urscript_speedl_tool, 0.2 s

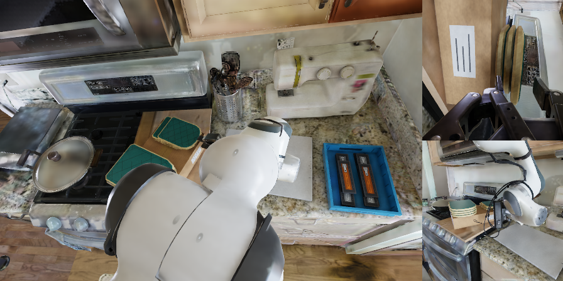R -138 689 442, -86 17 47, -14 -99 8, 41. Camera 847, -13 83 54, 99 15 0

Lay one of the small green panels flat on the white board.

speedl(in_tool([-0.002, 0.001, 0.026, 0.00, 0.00, 0.00]), a=5)
rq_move(135)
